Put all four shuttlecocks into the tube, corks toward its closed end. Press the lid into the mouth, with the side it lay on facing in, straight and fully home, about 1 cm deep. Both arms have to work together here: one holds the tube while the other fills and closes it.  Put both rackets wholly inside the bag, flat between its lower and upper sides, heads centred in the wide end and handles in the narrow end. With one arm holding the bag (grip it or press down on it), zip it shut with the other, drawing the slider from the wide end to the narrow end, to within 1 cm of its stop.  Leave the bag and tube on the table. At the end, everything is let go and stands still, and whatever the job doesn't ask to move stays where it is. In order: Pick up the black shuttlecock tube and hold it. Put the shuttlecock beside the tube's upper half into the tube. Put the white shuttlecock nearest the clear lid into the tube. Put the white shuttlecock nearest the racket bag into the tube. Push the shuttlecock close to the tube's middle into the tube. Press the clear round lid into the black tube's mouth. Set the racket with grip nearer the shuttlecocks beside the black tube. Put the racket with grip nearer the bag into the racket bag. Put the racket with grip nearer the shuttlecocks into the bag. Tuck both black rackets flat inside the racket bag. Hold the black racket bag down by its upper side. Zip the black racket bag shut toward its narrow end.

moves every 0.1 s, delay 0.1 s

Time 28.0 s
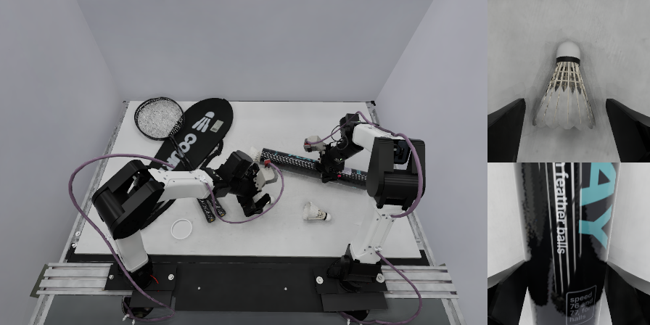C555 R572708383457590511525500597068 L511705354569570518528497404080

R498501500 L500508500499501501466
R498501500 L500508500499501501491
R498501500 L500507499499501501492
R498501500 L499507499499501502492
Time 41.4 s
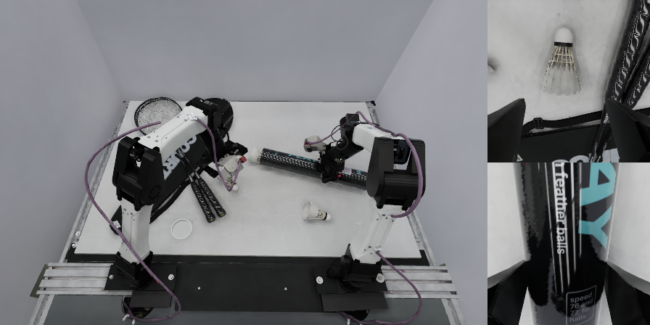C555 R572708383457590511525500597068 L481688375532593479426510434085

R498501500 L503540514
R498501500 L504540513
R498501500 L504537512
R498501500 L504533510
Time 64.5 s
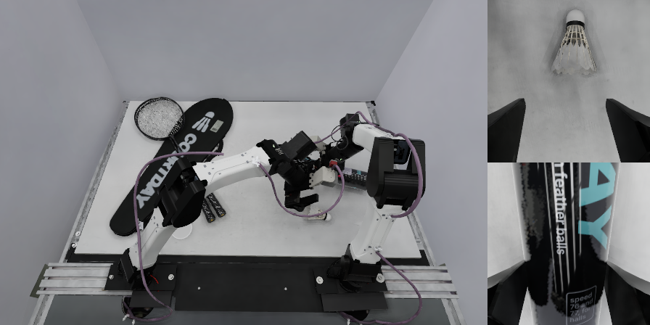C555 R572708383458590511526500597068 L548690348563576487481499402085

R497501501 L521490492497500493500
R497501501 L518491492498501494500
R497501501 L517492494498501494500
R497501501 L517492495498501494500
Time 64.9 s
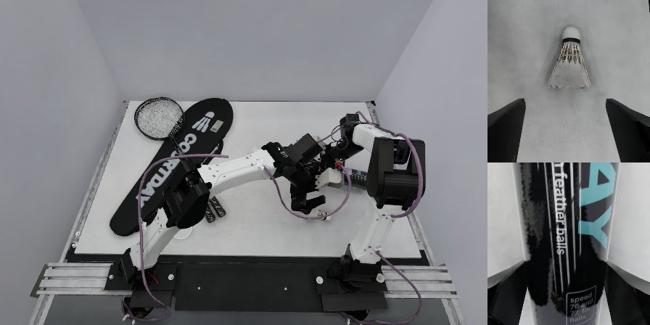C555 R572708383458590511526500597068 L552690346565575486482498402085

R497501501 L516492495498502495500
R497501501 L517492494498502495500
R497501501 L514491495498502495500
R497501501 L509492494498502496500
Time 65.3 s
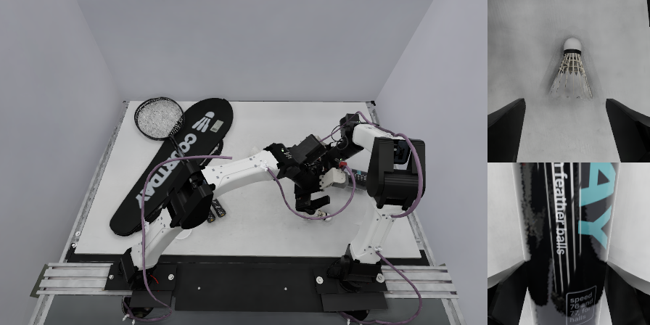C555 R572708383458590511526500597068 L555690345566574486482497402085

R497501501 L506492495498502496500
R497501501 L506492496499502496500
R497501501 L506492496499502496500
R497501501 L506492496499502496500
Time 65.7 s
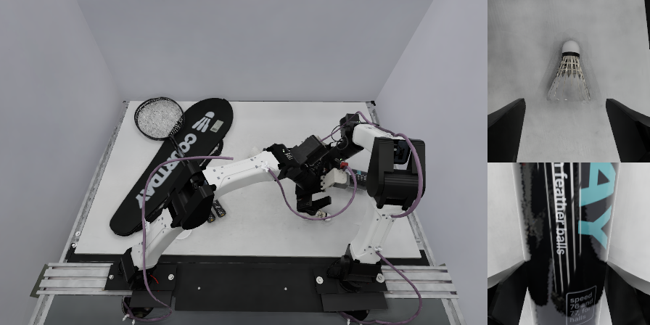C555 R572708383458590511526500597068 L556690345566574486482497402086

R497501501 L505493497499502496500
R497501501 L504493498500502497500
R497501501 L503494499
R497501501 L502496500
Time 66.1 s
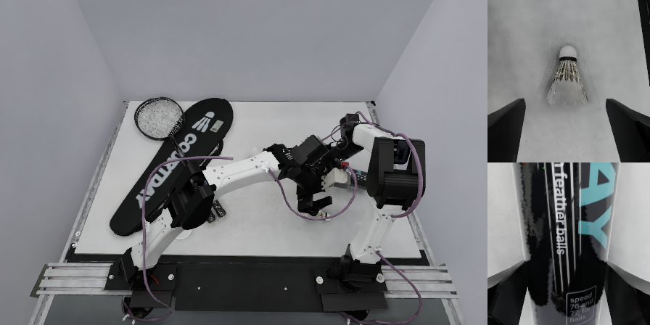C555 R572708383458590511526500597068 L557689344568572484481496402086

R497501501 L501496500
R497501501 L501496501
R497501501 L500497501
R497501501 L500498501
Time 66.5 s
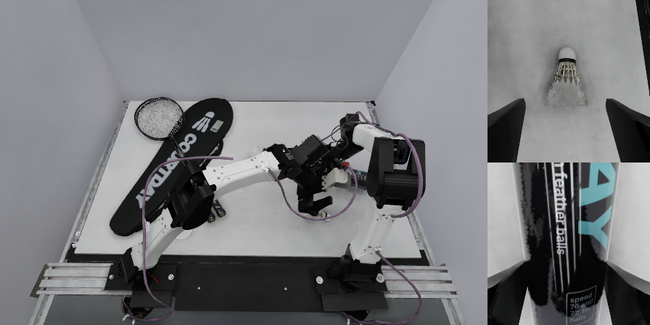C555 R572708383458590511526500597068 L557689344568571483481496402086

R497501501
R497501501
R497501501
R497501501 L500506500
R497501501 L501513500
R497501501 L501529499
R497501501 L500544497
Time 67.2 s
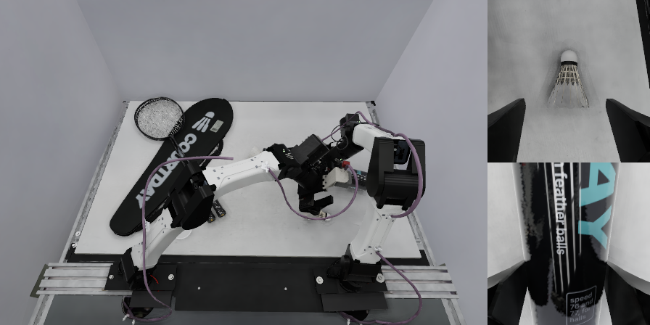C555 R572708383458590511526500597068 L558689344569570484480497402086

R497501501 L498550497
R497501501 L500545499
R497501501 L501538502
R497501501 L500536502
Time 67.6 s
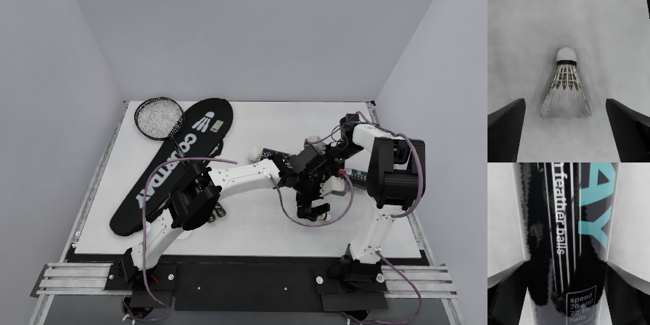C555 R572708383458590511526500597068 L558699343569570484480498402086

R497501501 L498532501
R497501501 L496529500499499503500
R497501501 L495525499499499503500
R497501501 L494523499498499504500
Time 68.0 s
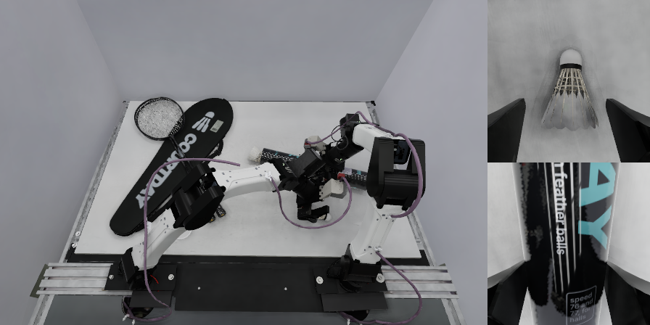C555 R572708383458590511526500597068 L559702344571569484480499402086

R497501501 L494522498498499504460
R497501501 L494521498498499504460
R497501501 L494520499498499504466
R497501501 L493521498498499504493
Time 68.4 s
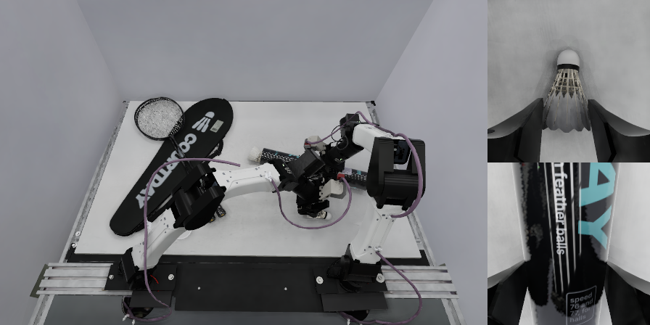C555 R572708383458590511526500597068 L559702344571569484480499402045

R497501501 L493520498498499504500
R497501501 L493517498498499504500
R497501501 L493515499498499505500
R497501501 L492514499498499505500
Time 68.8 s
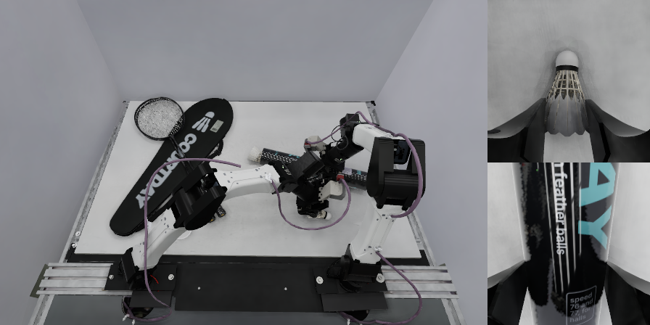C555 R572708383458590511526500597068 L560704343571568484479499402041

R497501501 L491508499498499505500
R497501501 L489502499499499505500
R497501501 L479493501499499504500
R497501501 L469483503499499504500
R497501501 L456481506500500504500
R497501501 L448478513501500503500
